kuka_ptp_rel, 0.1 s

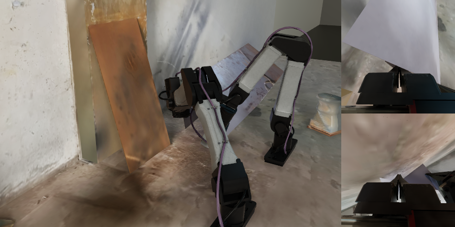R joints 20 83 27 -10 21 -88, 279 -228 16, 48 -20 -85, 86 27 43, 0. L joints -42 141 102 12 31 8, 417 -256 54, 23 -89 -40, -95 -29 11, 0. Camera -260 922 631, 50 -78 -39, -84 -54 -1

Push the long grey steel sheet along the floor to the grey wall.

R: PTP_REL {A1 0.10, A2 -0.07, A3 -0.13, A4 0.34, A5 -0.68, A6 -0.13}
L: PTP_REL {A1 0.00, A2 -0.09, A3 -0.17, A4 0.00, A5 -0.13, A6 0.09}
